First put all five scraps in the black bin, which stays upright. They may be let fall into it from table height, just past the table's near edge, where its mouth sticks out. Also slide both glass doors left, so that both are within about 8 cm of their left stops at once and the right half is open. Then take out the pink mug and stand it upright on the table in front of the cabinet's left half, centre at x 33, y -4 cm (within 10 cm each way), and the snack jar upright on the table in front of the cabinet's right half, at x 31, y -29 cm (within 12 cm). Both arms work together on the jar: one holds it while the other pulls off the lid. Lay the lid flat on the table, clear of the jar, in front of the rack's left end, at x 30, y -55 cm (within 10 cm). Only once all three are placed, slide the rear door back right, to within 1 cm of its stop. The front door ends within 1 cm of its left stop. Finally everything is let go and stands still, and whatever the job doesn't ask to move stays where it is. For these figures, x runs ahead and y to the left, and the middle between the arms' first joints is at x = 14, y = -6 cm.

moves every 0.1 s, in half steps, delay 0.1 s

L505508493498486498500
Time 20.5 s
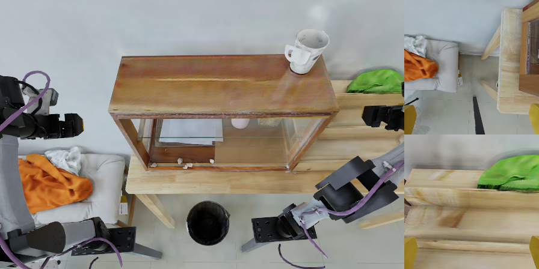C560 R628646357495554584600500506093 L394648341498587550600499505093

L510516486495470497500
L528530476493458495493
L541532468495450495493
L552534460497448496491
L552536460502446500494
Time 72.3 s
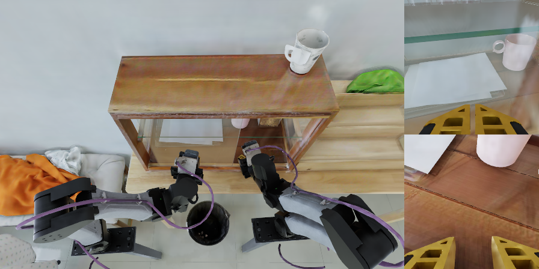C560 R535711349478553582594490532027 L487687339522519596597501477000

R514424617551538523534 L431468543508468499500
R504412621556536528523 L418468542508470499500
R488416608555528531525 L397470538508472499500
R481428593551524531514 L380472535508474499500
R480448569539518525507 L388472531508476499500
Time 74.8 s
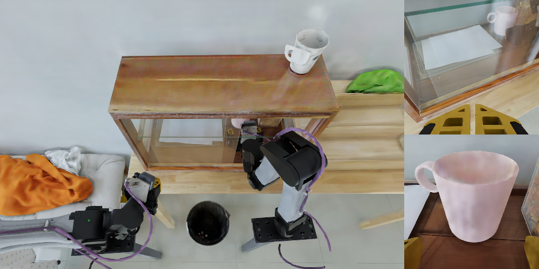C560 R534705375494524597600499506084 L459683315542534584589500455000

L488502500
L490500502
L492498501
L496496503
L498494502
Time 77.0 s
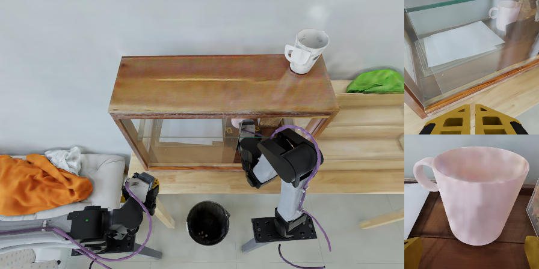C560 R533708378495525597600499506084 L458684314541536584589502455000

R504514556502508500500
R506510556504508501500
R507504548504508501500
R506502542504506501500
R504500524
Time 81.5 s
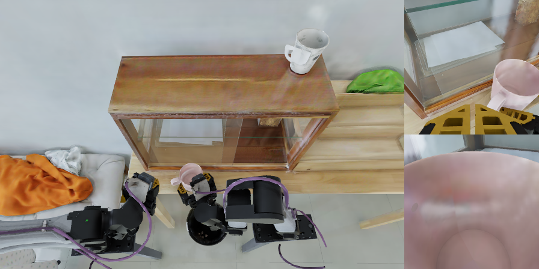C560 R483712325452522585588502548077 L458684314541536584589502455000

R493526505503498493490
R498508502
hold
R502504500
R502504500
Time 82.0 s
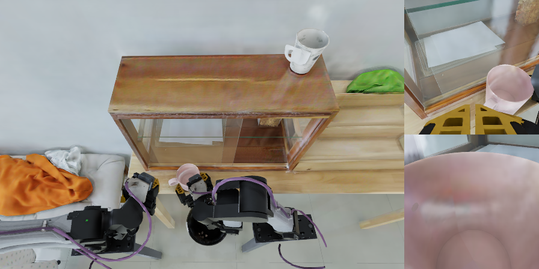C560 R481715326452521585587500549077 L458684314541536584589502455000

R502504500500498498514
R502504500500498498509
R502504500500498498507
hold
R504498499
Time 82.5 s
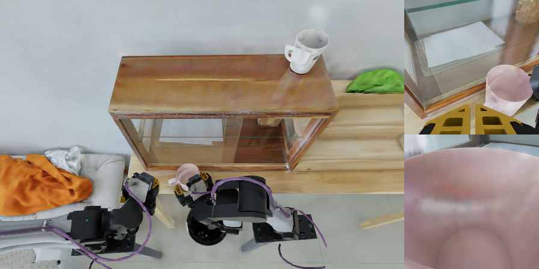C560 R481716326451522585587499550086 L458684314541536584589502455000

R504498501
R504498501
R504498499
R504498499
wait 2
R500496500
R498496500
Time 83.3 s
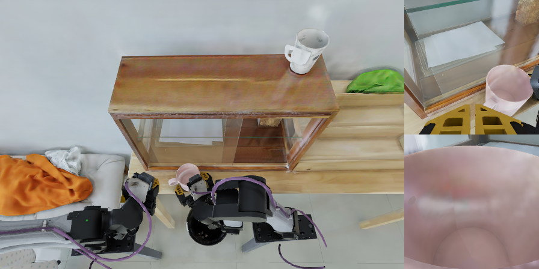C560 R481716326451522585587499550086 L458684314541536584589502455000

hold
R508492480500494498500
R519488462502488498500
R534484443501482494500
R538480430499478494500
R556482453498494490500
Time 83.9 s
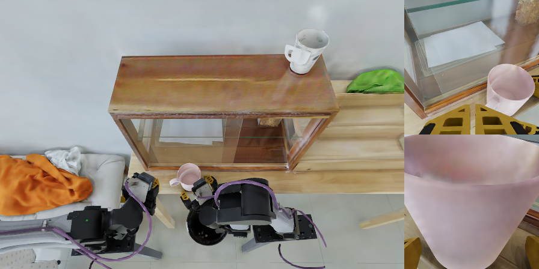C560 R486716320448525581583494555086 L458684314541536584589502455000

R578496479497512484500
R602506513500534480500
R622512532503546475500
R636506544509552474500
R645500548515556471500
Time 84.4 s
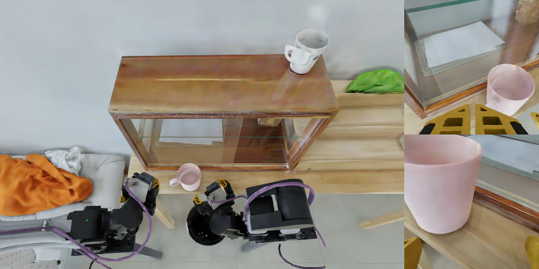C560 R500713318455529584586491550086 L458684314541536584589502455000

R655488555520560468500
R664480559526562465500
R666474563525566469500
R662470563522570474500
R641466567517572493492
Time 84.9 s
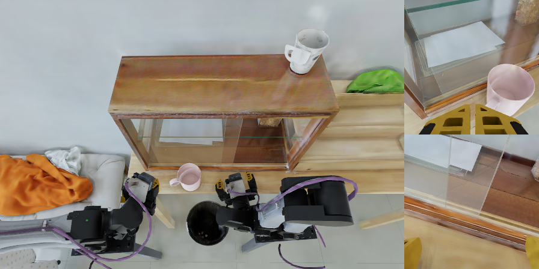C560 R525710328491526596596478515086 L458684314541536584589502455000

R623464569514570508492
R601468573514562520492
R580466579514552530500
R560470584513538528495
R545474587513524524500
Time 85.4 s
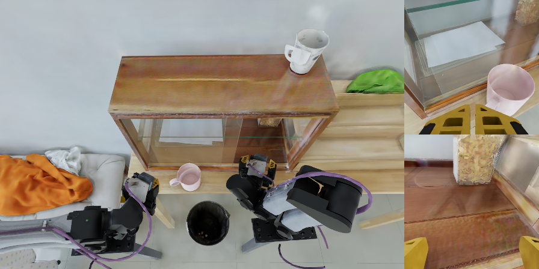C560 R549705344535521591594488467075 L458684314541536584589502455000

R528476596513514514500
R518470607518508509500
R505472613518504501500
R501478612519504492500
R489486594515500493500
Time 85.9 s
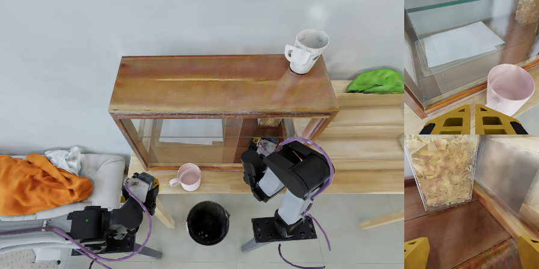C560 R560706361549520585587493451073 L458684314541536584589502455000

R485496574511500494500
R486492543507498497500
R489494527
R492492514
R494496511
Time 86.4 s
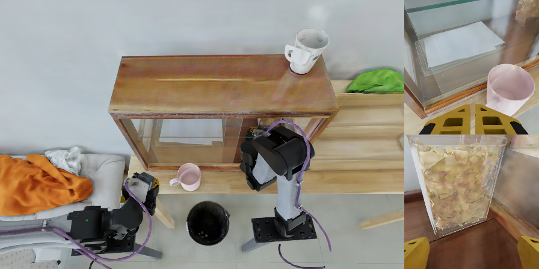C560 R558706371550514585586492450073 L458684314541536584589502455000

R494496511
R494498511
R496498509
R499502506
hold
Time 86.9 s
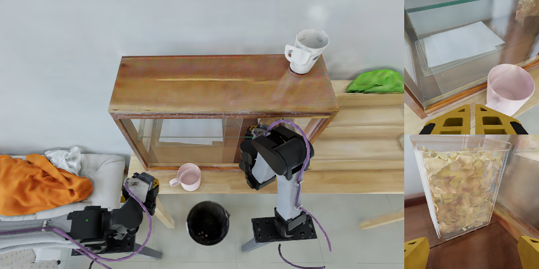C560 R558705372550513586587493450073 L458684314541536584589502455000

hold
hold
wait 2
R501500516502504502500
R504500534507508503500
R507502550509514504505
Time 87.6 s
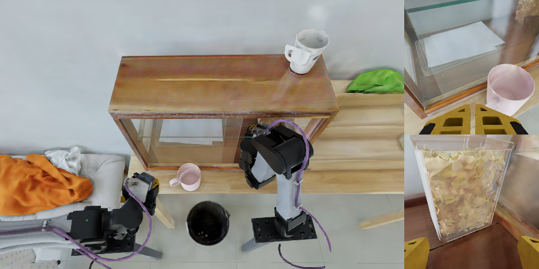C560 R558705374550513585586493450073 L458684314541536584589502455000

R510502553509516504505
R515500546509518504505
R521500539507520503500
R535506512502522500500
R545510492497524496500
